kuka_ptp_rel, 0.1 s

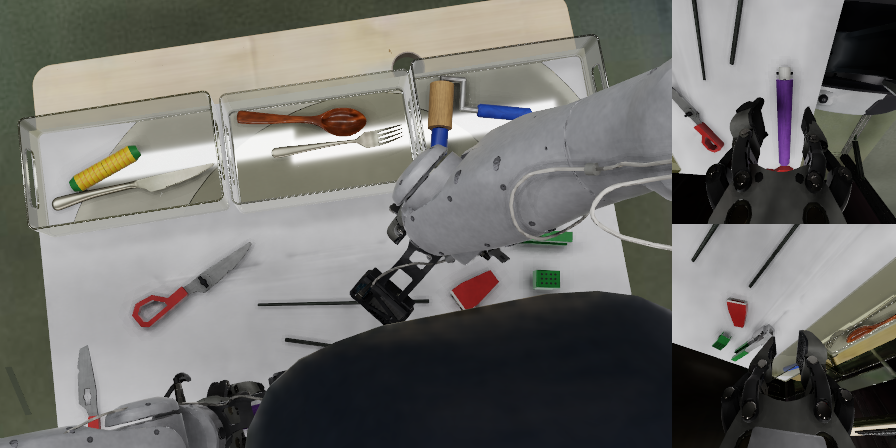R joints 22 -88 -64 -100 -33 -17 21, 314 -92 113, 1 3 -100, 76 65 3, 28. L joints 38 -32 24 -121 62 3 -38, 122 153 66, 3 -31 -95, -100 -9 0, 48. Camera 187 34 1117, 16 -2 -99, -15 -99 0

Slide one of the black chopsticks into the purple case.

R: PTP_REL {A1 -1.11, A2 -0.05, A3 1.00, A4 -0.10, A5 3.80, A6 2.35, A7 2.58}
R: GRIP(28.4)
L: GRIP(49.0)
